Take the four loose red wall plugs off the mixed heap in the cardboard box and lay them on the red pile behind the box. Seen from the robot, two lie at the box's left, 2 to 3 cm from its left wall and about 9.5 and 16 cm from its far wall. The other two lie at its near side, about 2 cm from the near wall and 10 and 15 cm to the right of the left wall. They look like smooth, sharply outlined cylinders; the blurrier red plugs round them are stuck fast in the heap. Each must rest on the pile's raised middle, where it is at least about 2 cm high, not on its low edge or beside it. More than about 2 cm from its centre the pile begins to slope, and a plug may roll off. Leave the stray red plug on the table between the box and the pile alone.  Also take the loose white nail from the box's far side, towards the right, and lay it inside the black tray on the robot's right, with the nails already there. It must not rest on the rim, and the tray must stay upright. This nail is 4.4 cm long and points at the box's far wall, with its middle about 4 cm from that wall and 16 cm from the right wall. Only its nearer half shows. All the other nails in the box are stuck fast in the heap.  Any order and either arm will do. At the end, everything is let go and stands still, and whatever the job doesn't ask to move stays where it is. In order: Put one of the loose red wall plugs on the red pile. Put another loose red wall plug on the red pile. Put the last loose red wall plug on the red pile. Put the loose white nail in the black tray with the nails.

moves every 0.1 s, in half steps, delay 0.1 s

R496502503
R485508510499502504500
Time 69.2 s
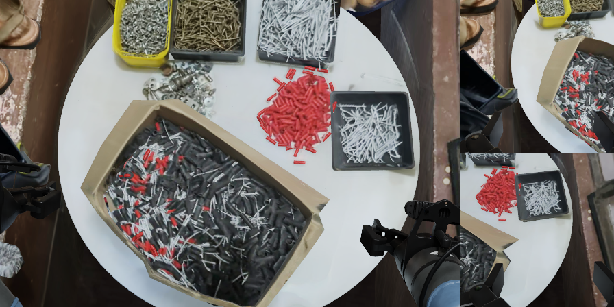C577 R569736273507589546599499488088 L418733291508588547599499486088

R469516521497506509500
R450526532494510513500
R433536539492512515500
R416544545489514518500
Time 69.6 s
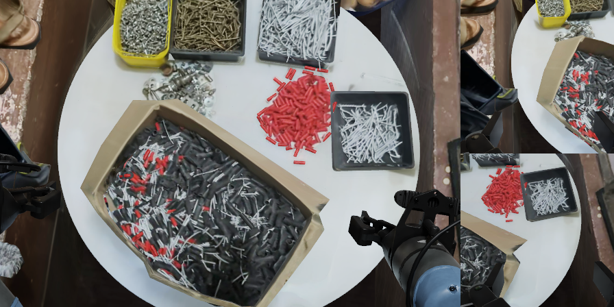C577 R563740277504590544599504484088 L418733291508588547599499486088

R400552548487518520500
R386560548485522523500
R375564544483524523500
R364574537481526521500
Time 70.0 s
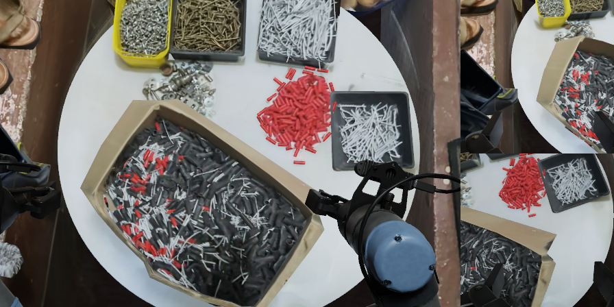C577 R542751287495593535594516470088 L418733291508588547599499486088

R357578528479526520500
R349582519477528520500
R349588507474530518500
R348592497474532514500
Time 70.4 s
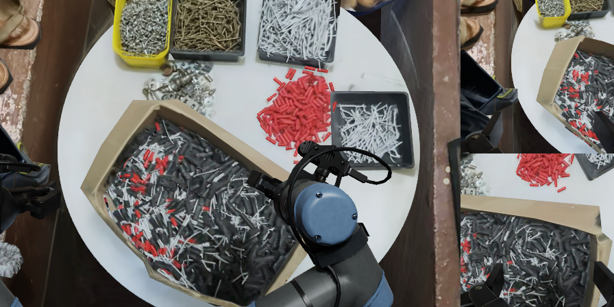C577 R519763291490596525586521454088 L418733291508588547599499486088

R350592487475532510500
R355590476475530506500
R363590465474530504500
R372588457476530502500
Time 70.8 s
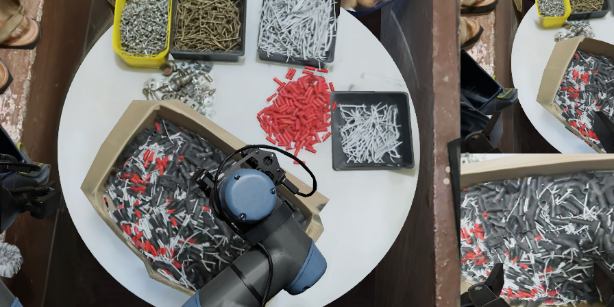C577 R492780288487599511574517435088 L418733291508588547599499486088

R384582455478528501500
R398576453480526499500
R412568453481522497500
R426558455485520496500
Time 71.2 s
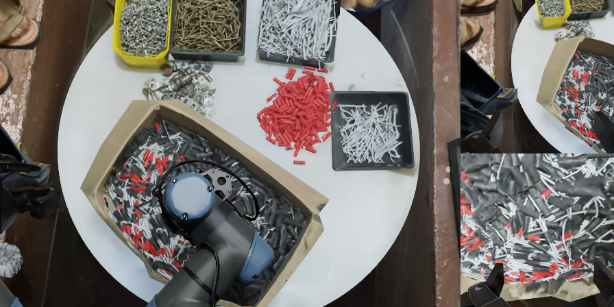C577 R472794280488599500561507421088 L418733291508588547599499486088

R441548461489516496500
R459536470491512497500
R475524482494508499500
R491510491
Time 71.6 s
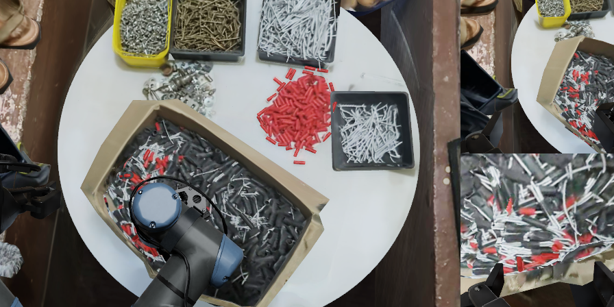C577 R462802274490599494554500416088 L418733291508588547599499486088

R495502497
hold
hold
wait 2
R497510494500500500460
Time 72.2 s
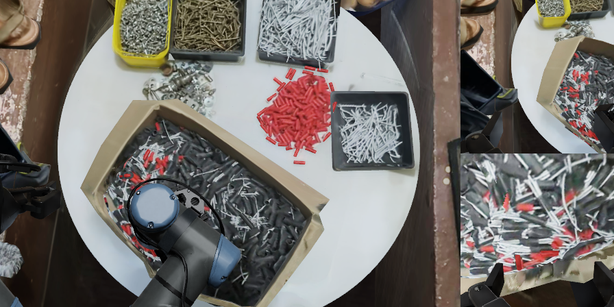C577 R461803273489599493552500415088 L418733291508588547599499486088

R495522491500500500460
R494530487500500500460
R494532487500500498466
R494530485500502498480
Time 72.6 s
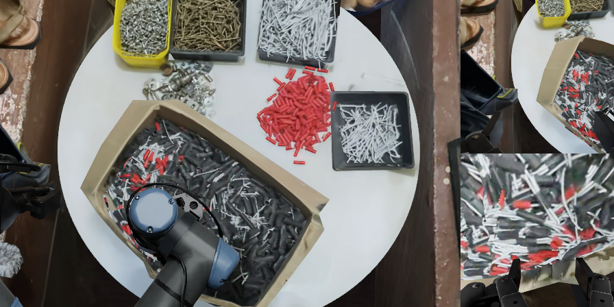C577 R460807271489599493552500415052 L418733291508588547599499486088

R494526489500502500491
R497526492
R497530496
R497534496
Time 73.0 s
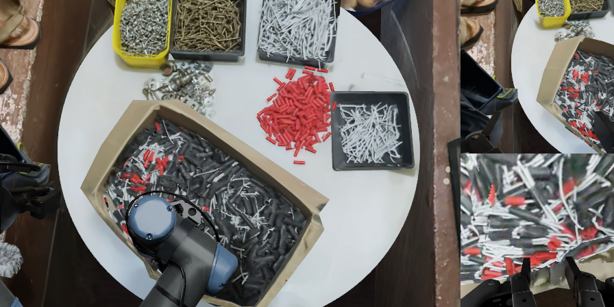C577 R459812269489599493552500414037 L418733291508588547599499486088

R496534499
R498522498
R498516500
R500514498
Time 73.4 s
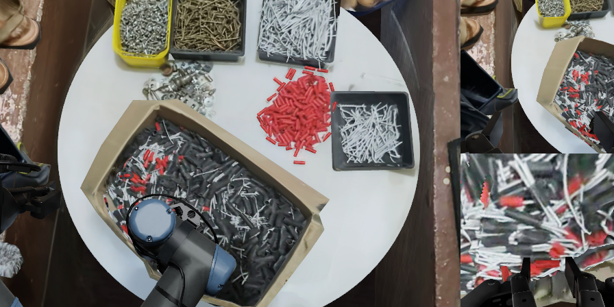C577 R458816269489599493552500414037 L418733291508588547599499486088

R500512500
R502508498
R502504500500500498463
R502504500500500498463
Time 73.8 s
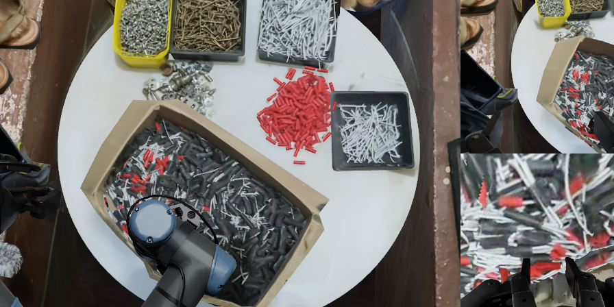C577 R458817269489599493552500414037 L418733291508588547599499486088

R502502500500500498464
R502504500500500498475
R502504500500500498475
R502504500500500500475
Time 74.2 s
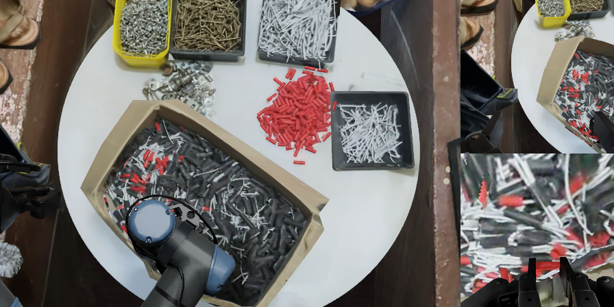C577 R458817269490599493552500414026 L418733291508588547599499486088

hold
hold
hold
hold
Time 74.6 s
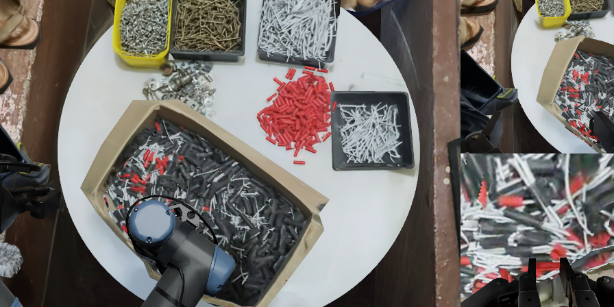C577 R458818269489599493552500414026 L418733291508588547599499486088

R504490501
R507478505
R509468507
R507466509
R507466509
R505466509
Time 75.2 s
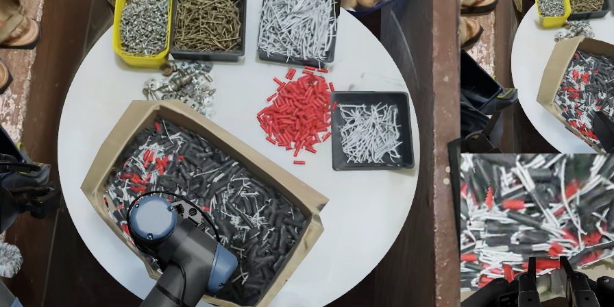C577 R459813270490599493552500414026 L418733291508588547599499486088

R505466509
R505470507
R505480505
R502492502
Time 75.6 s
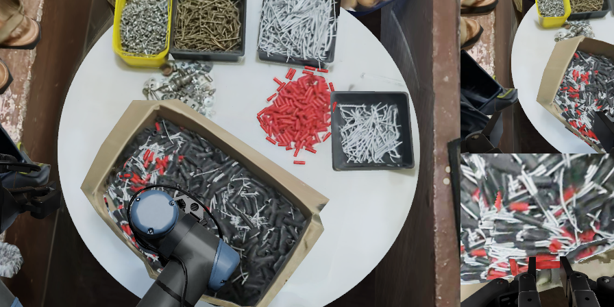C577 R460807271490599493552500414026 L418733291508588547599499486088

hold
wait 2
R504494514
R514482550
R532464602
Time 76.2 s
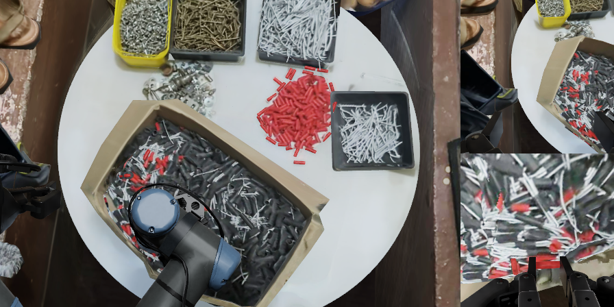C577 R461806273489599493552500414026 L418733291508588547599499486088

R558450651502500498490
R592438686
R629432707
R669428713
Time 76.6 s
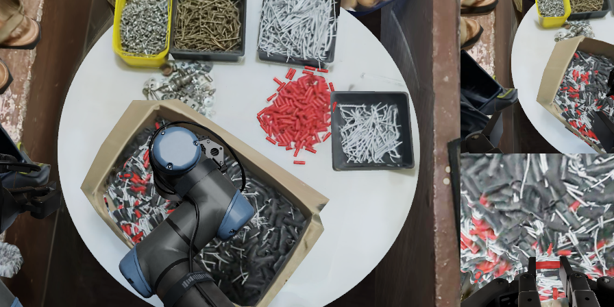C577 R473797300490599494552500414026 L418733291508588547599499486088

R699430700
R718432677
R721440644
R705450610
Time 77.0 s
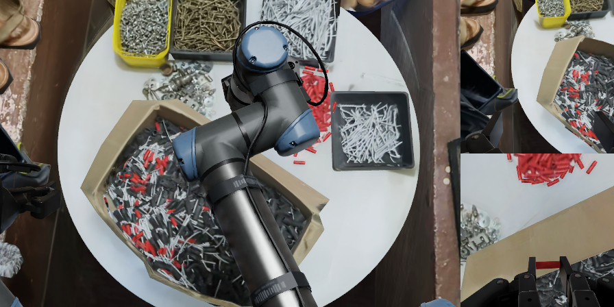C577 R508784335490599494552500414026 L418733291508588547599499486088

R670464575
R610480542
R549492517
R513500504
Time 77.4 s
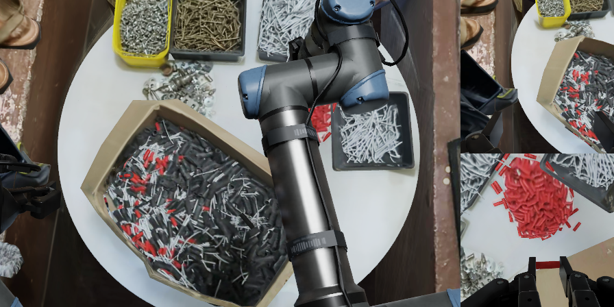C577 R536777348490599494552500414026 L418733291508588547599499486088

hold
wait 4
R501522508500496500490
R505578521504486497490
R514648536507474493490
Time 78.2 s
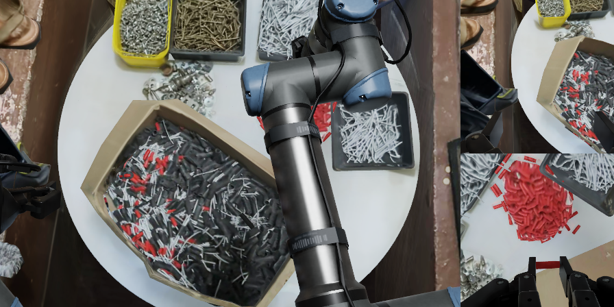C577 R537779349490599494553500415026 L418733291508588547599499486088

R522700537508466489490
R526712526508464487490
R524686512508468489490
R518628501505478493490
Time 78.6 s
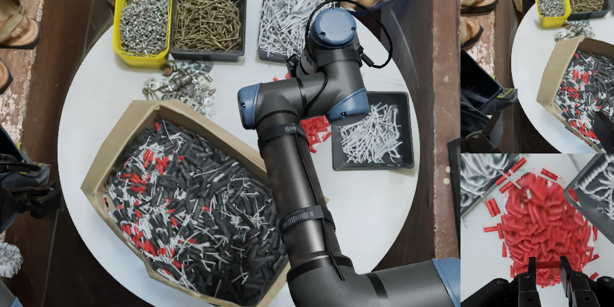C577 R541813355498600498569500427026 L418733291508588547599499486088

R508560499502490498490
R502516498
hold
hold
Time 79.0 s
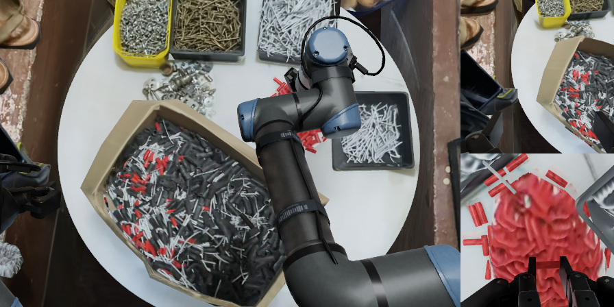C577 R542824355500600500574500433026 L418733291508588547599499486088

hold
R500504500
R500510500
R500512500
R500514500
R500510500
R500510500
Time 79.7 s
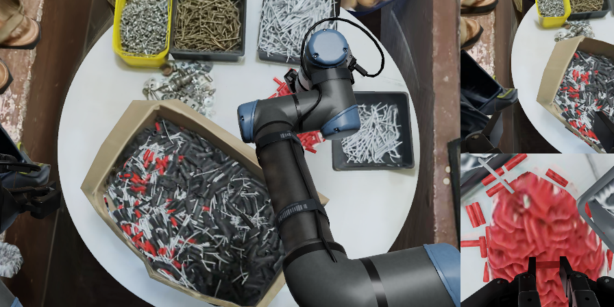C577 R542826355500600500574500432026 L418733291508588547599499486088

R500508500
R500506500500500500514
R500504500500500500508
R500502500500500500508
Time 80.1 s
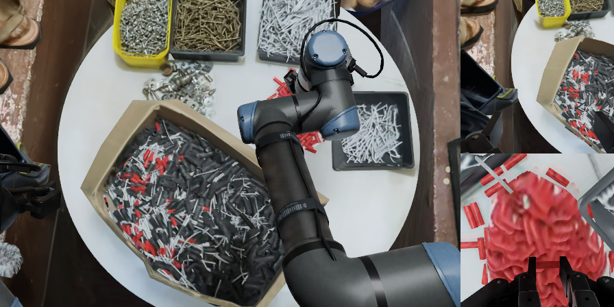C577 R542827355500600500574500432029 L418733291508588547599499486088

hold
hold
R500500500
R500488500
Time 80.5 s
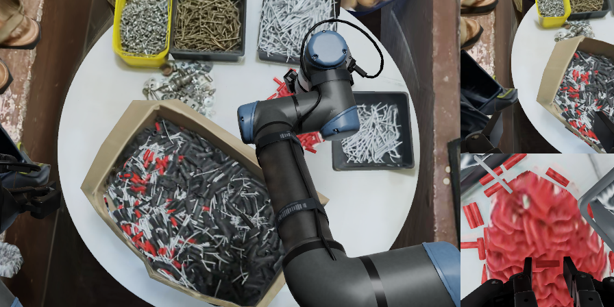C577 R542828355500600500574500432034 L418733291508588547599499486088

R500476500
R500478500
R498486502
R498494502
R498494502
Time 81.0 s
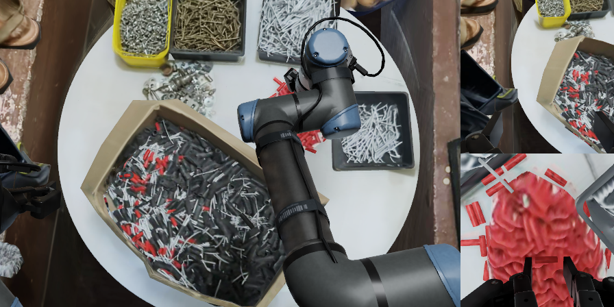C577 R542825355500600499574500432034 L418733291508588547599499486088

R500496502
hold
R500496500
R498496500
R498496500
R498496502
R500496502
R500496502
hold
R498496500
R494476503500504500500
R487420508500518502500
R478346512501534506500
R470288505501548508500
R472272488500550510500
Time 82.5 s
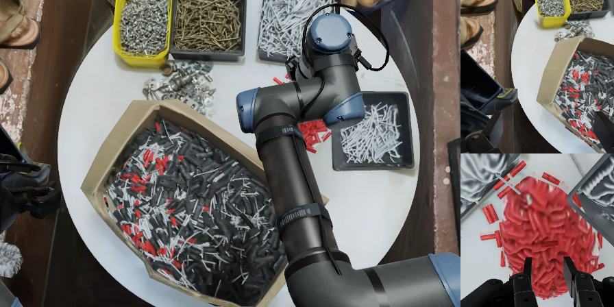C577 R540808356498600499564501423034 L418733291508588547599499486088

R476294475499544508500
R486356476499530506500
R494430487500514502500
R497480496
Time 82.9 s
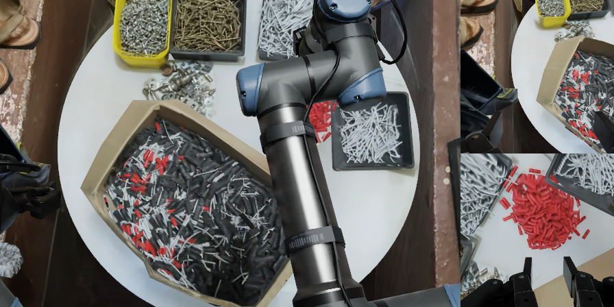C577 R537776353493600500543503410034 L418733291508588547599499486088

R498496500
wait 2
R494498499
R482502499500504500500
R463506498500510500500
R444512494500516502500
